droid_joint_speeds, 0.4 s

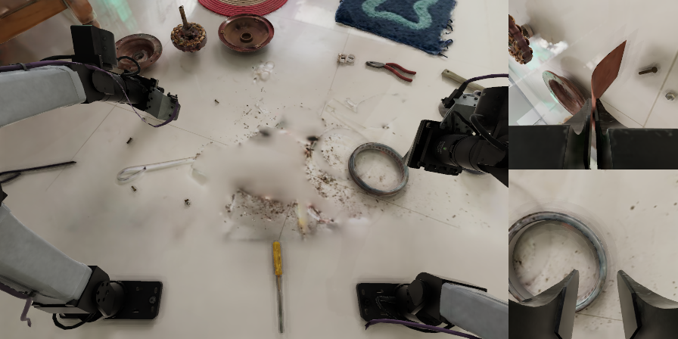R joints -12 76 43 -22 0 0, 300 -373 70, 57 -12 -81, -20 -98 0, 41. L joints 1 110 74 -16 15 112, 507 303 81, 60 -24 -76, -68 35 -64, 3. Camera 54 8 551, 41 1 -91, 1 -100 0

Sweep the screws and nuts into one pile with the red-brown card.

[0.00, 0.00, 0.00, 0.00, 0.00, 0.00, 0.54, -0.01, 0.01, -0.02, 0.03, -0.02, 0.00, 1.00]
